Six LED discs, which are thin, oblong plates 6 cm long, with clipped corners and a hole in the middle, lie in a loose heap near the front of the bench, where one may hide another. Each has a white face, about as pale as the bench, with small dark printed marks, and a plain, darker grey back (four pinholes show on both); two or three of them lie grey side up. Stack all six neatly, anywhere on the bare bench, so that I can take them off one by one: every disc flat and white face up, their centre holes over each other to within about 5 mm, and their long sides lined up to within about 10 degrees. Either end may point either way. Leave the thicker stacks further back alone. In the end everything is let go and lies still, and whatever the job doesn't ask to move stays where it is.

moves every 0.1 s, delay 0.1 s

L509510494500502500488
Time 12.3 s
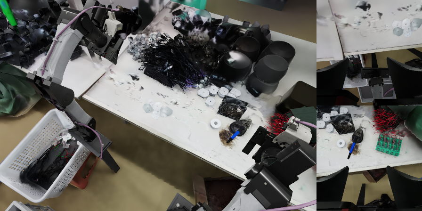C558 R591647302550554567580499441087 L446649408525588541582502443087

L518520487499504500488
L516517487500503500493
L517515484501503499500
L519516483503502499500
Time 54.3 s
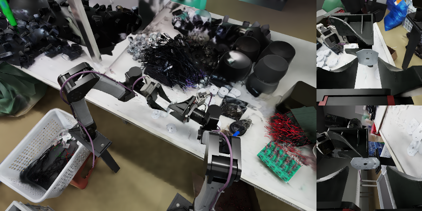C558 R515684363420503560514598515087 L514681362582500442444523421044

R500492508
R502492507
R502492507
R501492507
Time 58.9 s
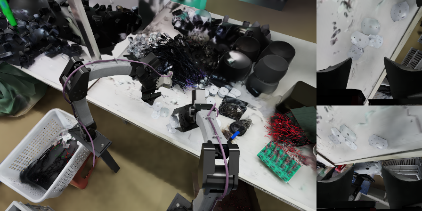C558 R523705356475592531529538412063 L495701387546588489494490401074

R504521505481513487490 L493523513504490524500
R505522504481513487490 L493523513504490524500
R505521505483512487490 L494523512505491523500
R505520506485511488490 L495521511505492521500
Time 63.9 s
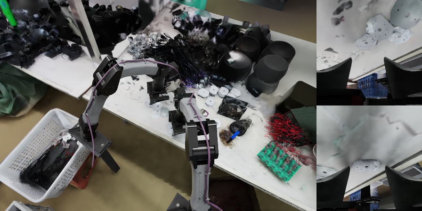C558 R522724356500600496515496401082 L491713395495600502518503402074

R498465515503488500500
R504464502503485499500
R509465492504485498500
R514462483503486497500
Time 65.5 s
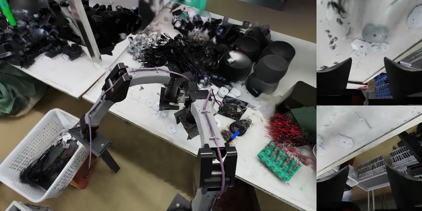C558 R533695338510599504547499412086 L507713384496600503489502401074

R513487486501494497500 L510511494499509501500
R512488488501494498500 L508510495499508501500
R510491492501496499500 L505510497499505501500
R509492493501497499500 L503512498499503501500
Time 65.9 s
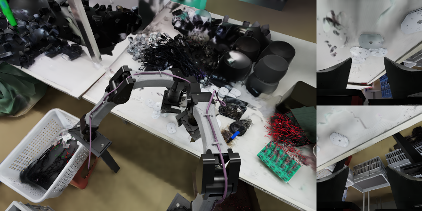C558 R535693335512599505552498415086 L510715382495600503481502402074

R507493495 L502513498
R506493495 L502514497
R506493496 L502513498
R506493496 L500511498
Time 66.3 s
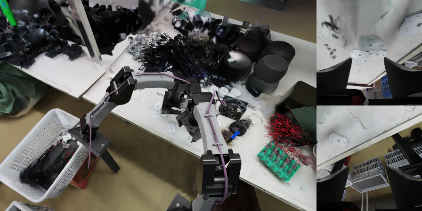C558 R535693335512599505553498415086 L511717382495600503480502402074

R505493497 L498511498
R503496498 L498511499
R501499499 L498510498
L498510498
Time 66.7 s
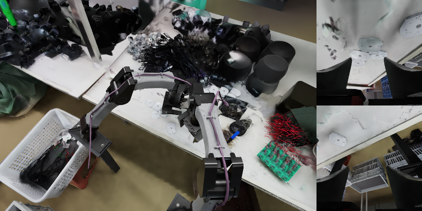C558 R537691334512599506554499416086 L511717382496600503480502402074

L496509498
L496507498
L498504499
hold
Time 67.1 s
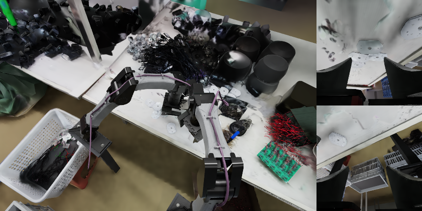C558 R537691334512599506554499416086 L511719381494600502480501402074

hold
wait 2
L502504497500500499500
L503508495500500498500
L502511494
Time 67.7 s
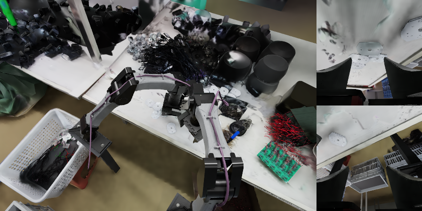C558 R537691334512599506554499416086 L511720381495600502479501402074

L500506495499500499500
L500505497
L499506499
L500506500
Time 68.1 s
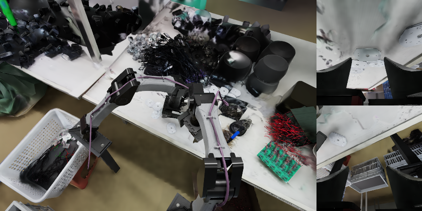C558 R537691334512599506554499416086 L512724380496600501478501402074

L500507500
L499508500
L498506500
L498504500
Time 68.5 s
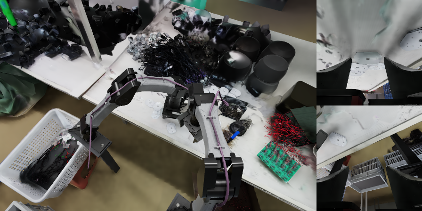C558 R537691334512599506554499416086 L512725380497600502478501402074

L498503500
L498503500
L498503500
L498503500
L498503500
L498503500
R498501503505497503490 L498503500500499501479
R496503507510495506490 L498503500500499501479
R493501510516491509494 L498503499500499501488
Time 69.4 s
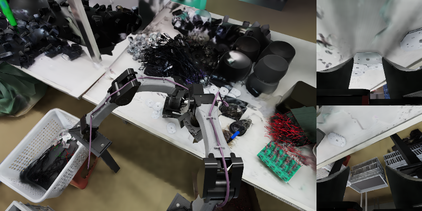C558 R537692334512599508554500416080 L512725380497600502478501402063

R490497511518489511500 L498503500500499501493
R488496509518487512500 L498502500500499501493
R487498509518486512500 L498503500500499501493
R486499509518485512500 L498502500
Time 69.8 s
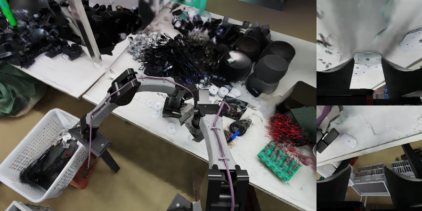C558 R537693338503596528560521423077 L512725380497600502478501402061

R484498509519484512500 L499502500
R484497508519484511500 L499502500
R483497507519483511500 L500502500
R483497508519483511500 L504494502
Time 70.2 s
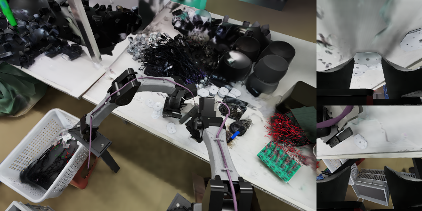C558 R535695342490587548566542437077 L512725380497600502478501402061

R483497508519483510500 L508485503
R483496507519483510500 L511473504500505499490
R482495506520483510500 L512462505500511497490
R482494506520483510500 L513457504500514487490
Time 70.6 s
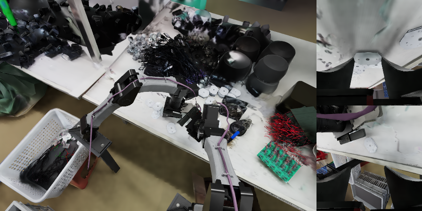C558 R532696346477574563569558457077 L512724380493600500477498403061

R481495505520482509500 L513460502500514479490
R481495505520482509500 L506457496499513474490
R482496504519482508500 L503451493499513472490
R482498503518481508500 L502452491499513471490
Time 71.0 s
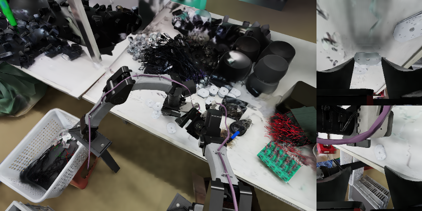C558 R530694350464555576569570482077 L514719379508600499465502406061

R481503502517481508500 L500459491499513472490
R481505501516481508500 L497465492498512473490
R481506499515480508500 L496468493498512474490
R481505499515480508500 L497468493499512473490
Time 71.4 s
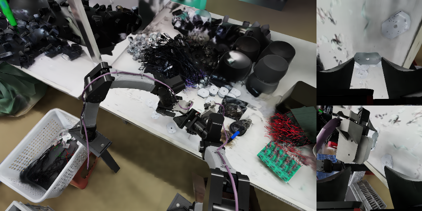C558 R527693354451533581566575509077 L513712375536593496457512411061

R481505498514479508500 L499468492500512473490
R480505497512478508500 L499468492500513473490
R481505496510477509500 L499469492500513473490
R481504496509476509500 L498470491501513473490
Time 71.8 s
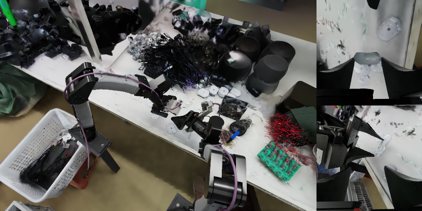C558 R523694357437514576559572536077 L513709372558581490452524415061

R482501498508475509500 L497470490501513473490
R487497498504480507500 L497470489501513473490
R491497496500486505500 L498471489501514473490
R494496496499491503500 L498472488501514473490
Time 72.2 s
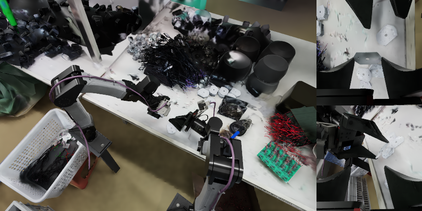C558 R519695357424503565547572552077 L512705369576563483452537421061

R496497499501494502500 L497473487502514474490
R498498501501496501500 L496474487502515474490
R498499501500496501500 L496474487502515474490
R499499501500497500500 L495475486501516475490
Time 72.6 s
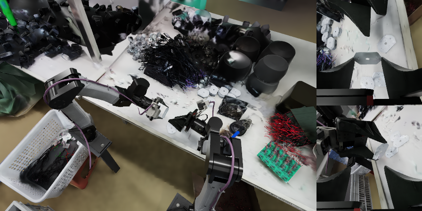C558 R518694356421501561543572554077 L511702365588540474455552428061

L495478484500517477490
L495486488499513486490
L495492488498512490490
L497487491498512488490
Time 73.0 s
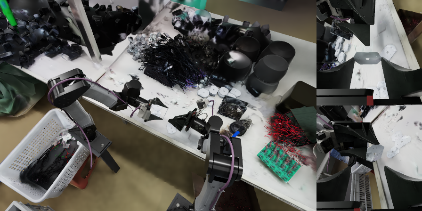C558 R518694356420501559542572555077 L511698361590520461458563435061

L497488493498511488490
L497492492496513490490
L498492491495514490490
L499493491494514491490
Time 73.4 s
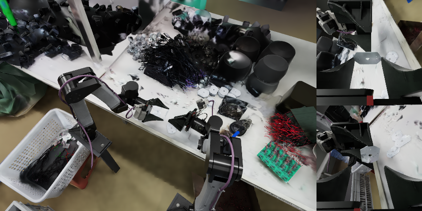C558 R518694356420501559541573555077 L511695359587506451461570440061

L498495494494510497490
L498497498495506501490
L500490503
L502489506
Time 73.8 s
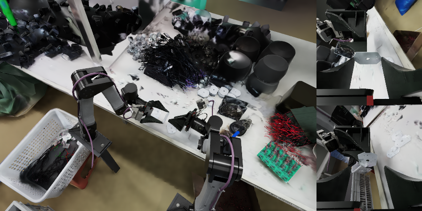C558 R518694356420501559541573555077 L510696355581500442457568441061

L503489508
L503489508501499497490
L504489507501499497490
L503491505
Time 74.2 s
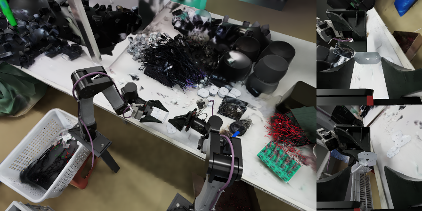C558 R518694356420501559541573555077 L510696356581500441457568440061

L502493503
L501494502
L501495501
L501496500
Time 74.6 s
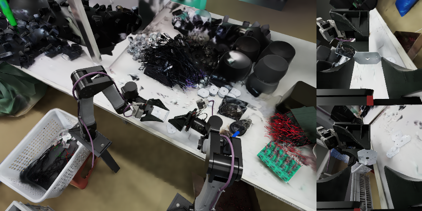C558 R518694356420501559542572555077 L510695357581499442458568440061

L500496500
L500498500
hold
hold
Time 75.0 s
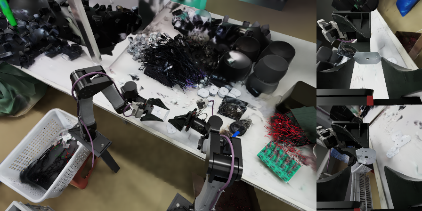C558 R518694356420501559542572555077 L511694357581499442459569441061

hold
R495497504
R491495508500499499500
R490494509
R487494508502499498500
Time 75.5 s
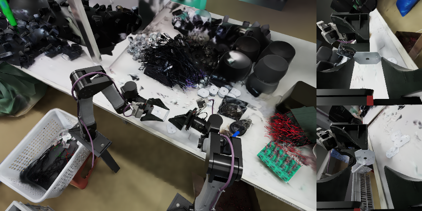C558 R518694358420502559542574554077 L511694357581499442459569441061

R486496506502499498500
R486497506
R489496505503500499500
R490498505
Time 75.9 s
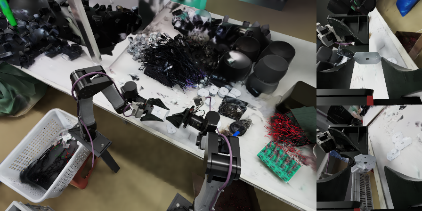C558 R515694360419503558542573554077 L511694357581499442459569441061

R489500504
R488500505
R490501503
R492500503
